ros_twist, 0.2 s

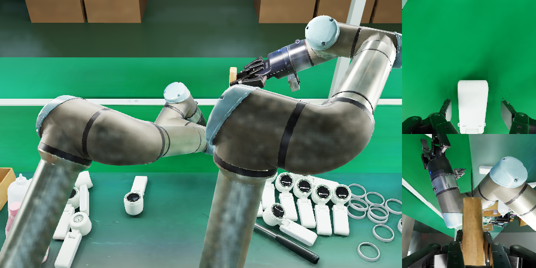R 634 -178 381, 10 87 -48, -99 12 1, 30. L 792 -104 29, 32 -32 -89, 72 69 1, 69. Camera -336 -81 962, 78 0 -62, 0 -100 0

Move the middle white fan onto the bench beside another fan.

right_twist: {linear: {x: 0.000, y: 0.000, z: 0.000}, angular: {x: 0.00, y: 0.00, z: 0.00}}
right_gripper: {position: 0.000}
left_twist: {linear: {x: 0.014, y: -0.014, z: -0.039}, angular: {x: 0.00, y: 0.00, z: 0.00}}
left_gripper: {position: 0.069}
